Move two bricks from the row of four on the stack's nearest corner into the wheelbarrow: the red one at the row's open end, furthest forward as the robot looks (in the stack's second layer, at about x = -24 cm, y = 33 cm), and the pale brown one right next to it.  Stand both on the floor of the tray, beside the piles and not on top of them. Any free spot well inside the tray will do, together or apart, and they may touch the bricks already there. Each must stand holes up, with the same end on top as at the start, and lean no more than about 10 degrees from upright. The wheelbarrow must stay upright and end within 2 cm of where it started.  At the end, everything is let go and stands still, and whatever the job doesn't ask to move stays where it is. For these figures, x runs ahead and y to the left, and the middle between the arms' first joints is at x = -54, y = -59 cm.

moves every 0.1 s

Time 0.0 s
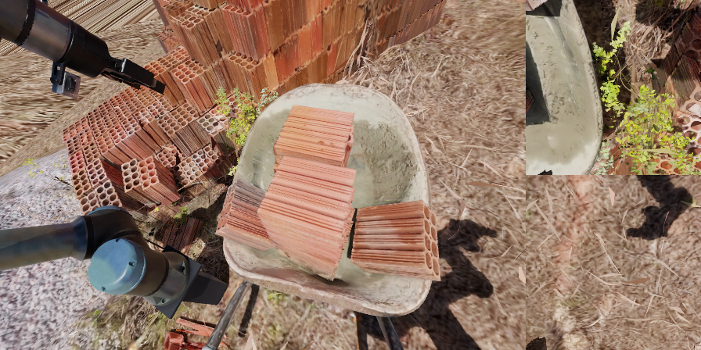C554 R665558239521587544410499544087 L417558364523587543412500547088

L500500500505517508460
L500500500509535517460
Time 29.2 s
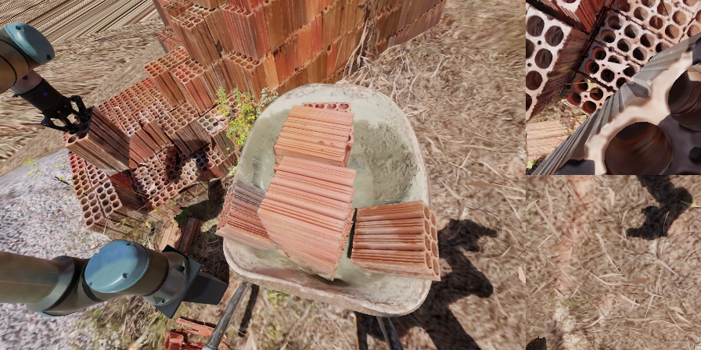C554 R665558239521587544410499544087 L322590384497600504542497591033

L557501534500509499490
L576500540500510499490
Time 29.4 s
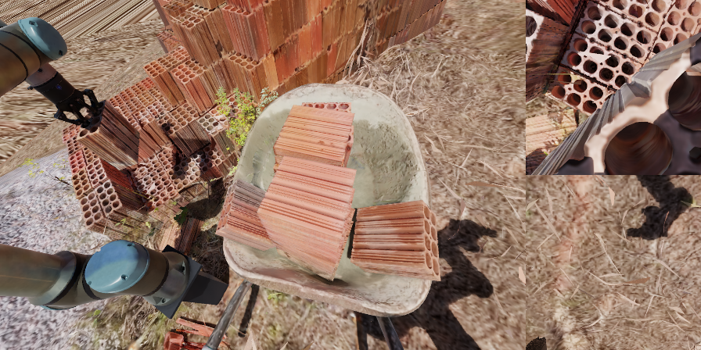C554 R665558239521587544410499544087 L333590390498600505547497588032

L594500542500513499490
L610500539499514500490
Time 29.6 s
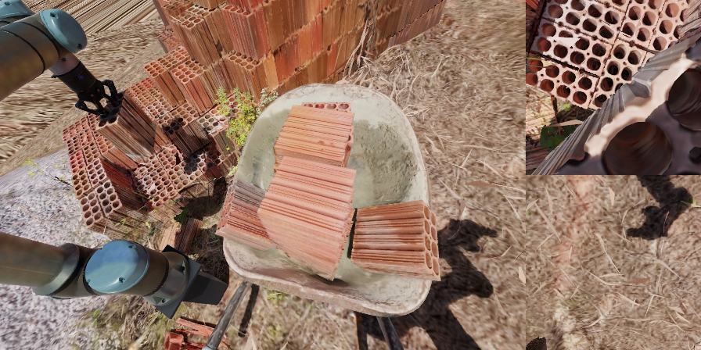C554 R665558239521587544410499544087 L350590398499600505554497584032

L624501533499516500490
L635501522499516500490
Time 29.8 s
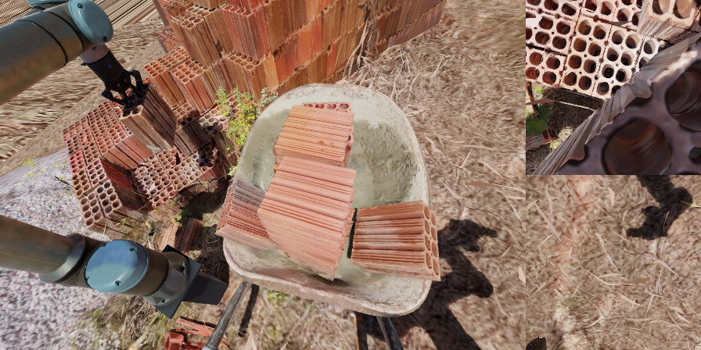C554 R665558239521587544410499544087 L373590404499600504562497578032

L641501510500518500490
L644501496500517500490
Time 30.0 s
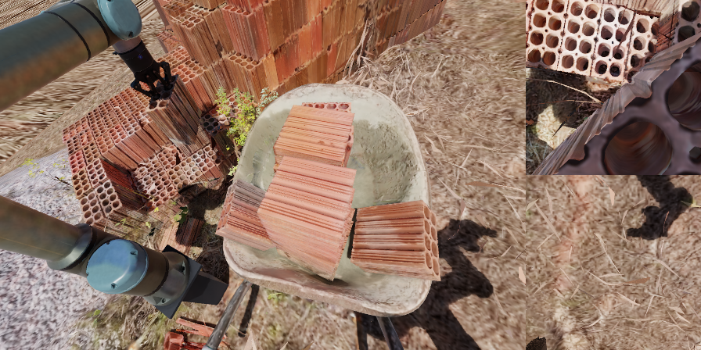C554 R665558239521587544410499544087 L399590405499600504571497571032

L641501482500517500490
L635501470500516500490
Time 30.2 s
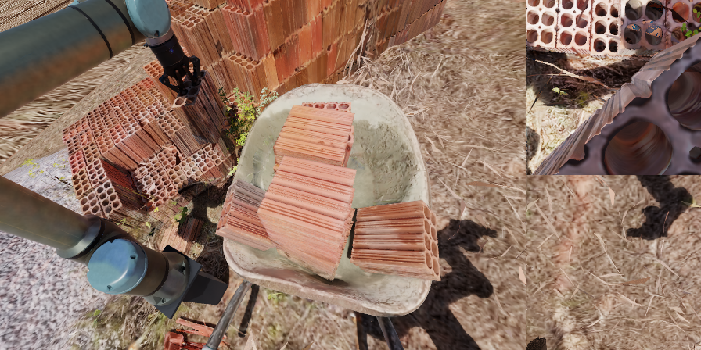C554 R665558239521587544410499544087 L425590402500600505578497563033

L624501460500516500490
L611501455500514500490
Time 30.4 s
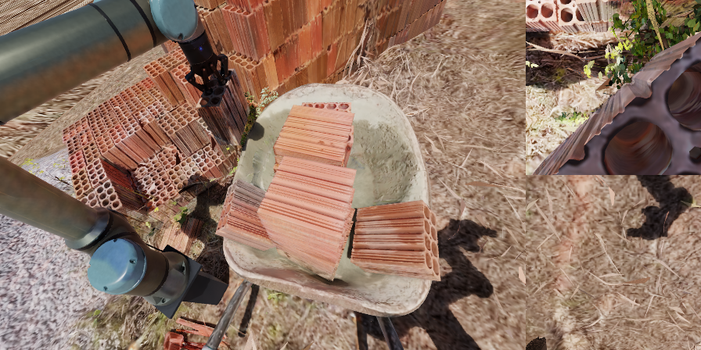C554 R665558239521587544410499544087 L447590394501600505584497555033

L594501453499513500490
L575501457499510500490
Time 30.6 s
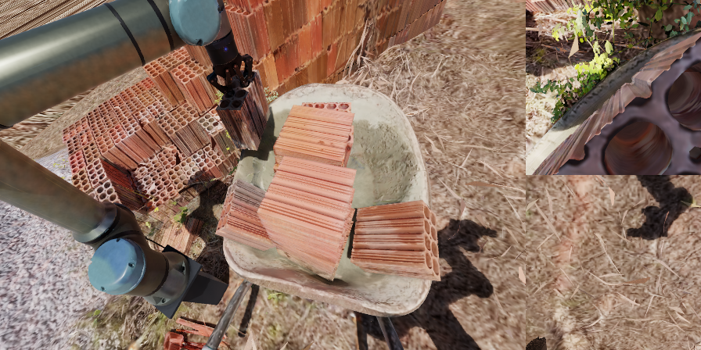C554 R665558239521587544410499544087 L461590388501600505587497550033

L554501464499508501490
L533501477500504500490
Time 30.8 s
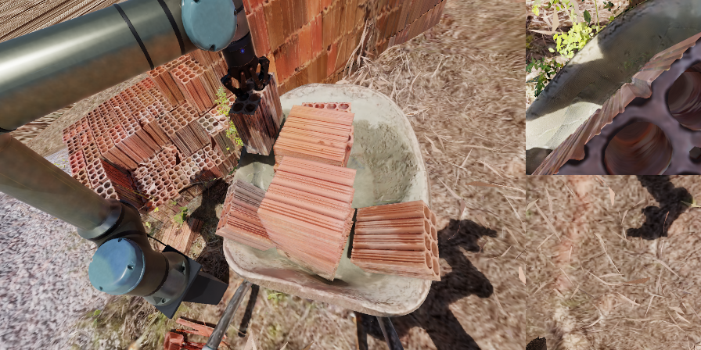C554 R665558239521587544410499544087 L472591381501600504589497545033

L513501490
L503501498
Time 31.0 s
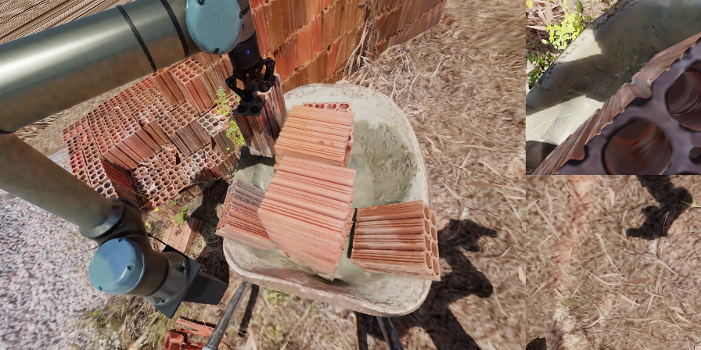C554 R665558239521587544410499544087 L475591378501600504590497543033

hold
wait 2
L502509501
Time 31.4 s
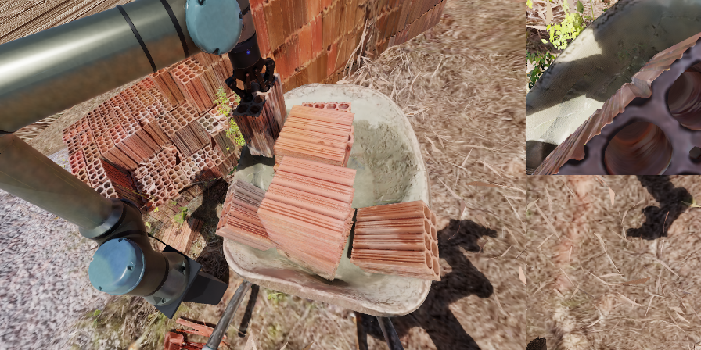C554 R665558239521587544410499544087 L475591378501600504590497543033

L506534503
L511566504
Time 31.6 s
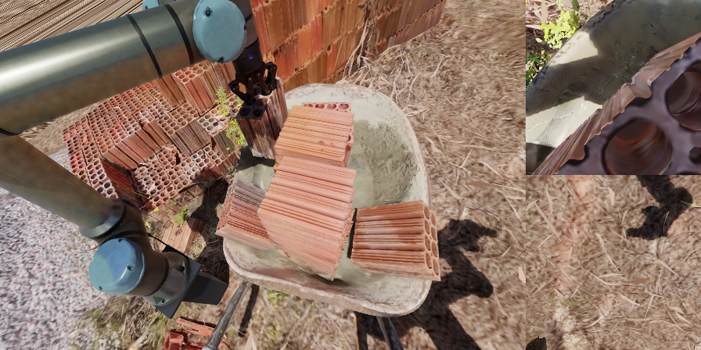C554 R665558239521587544410499544087 L477598379502600504590497543033

L510591501
L506595498
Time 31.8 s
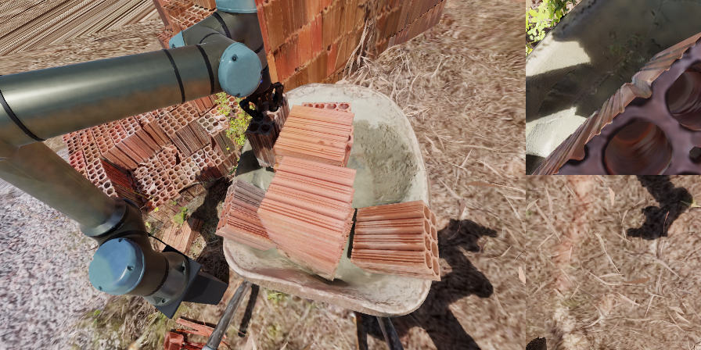C554 R665558239521587544410499544087 L478614379502600504590497543033

L500584494
L498557495
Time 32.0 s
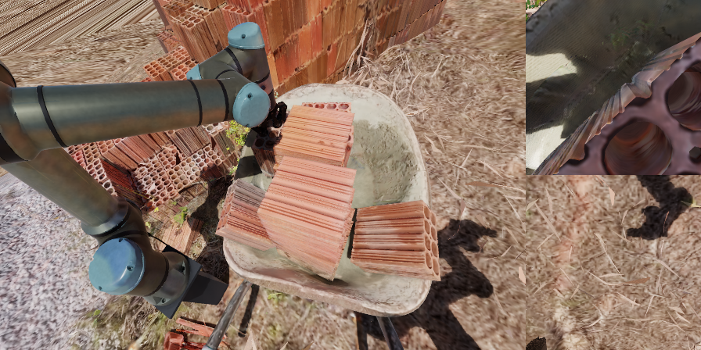C554 R665558239521587544410499544087 L478629378501600504590497543033

L498527497
L500507500
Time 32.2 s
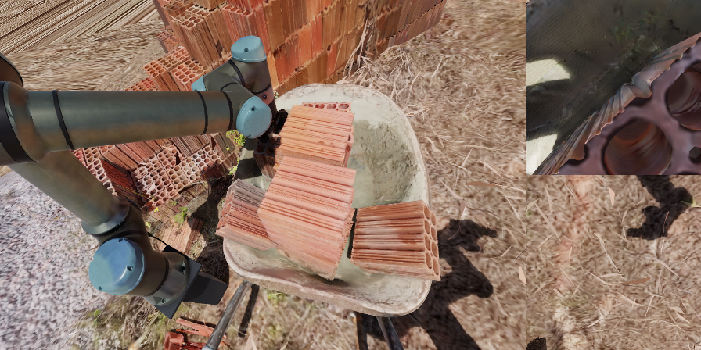C554 R665558239521587544410499544087 L478633378501600504590497543033

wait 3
L500502500
L500504500
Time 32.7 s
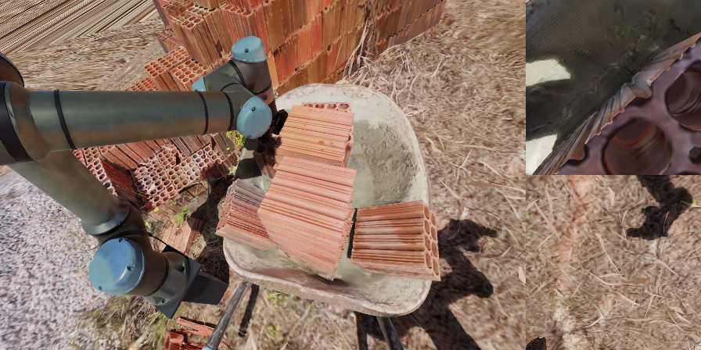C554 R665558239521587544410499544087 L478633378501600504590497543032

L500505500
L499505500
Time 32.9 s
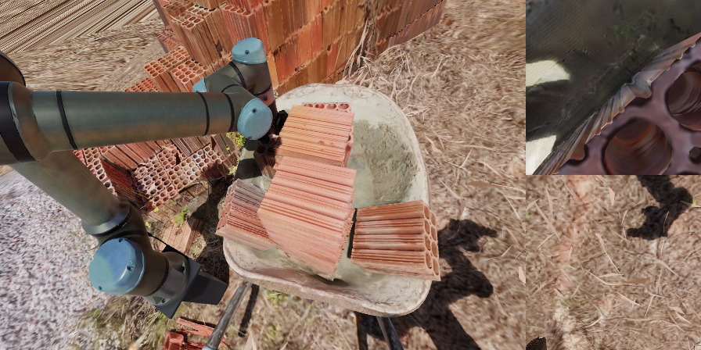C554 R665558239521587544410499544087 L478634378501600504590497543032

L499505500
L499505500
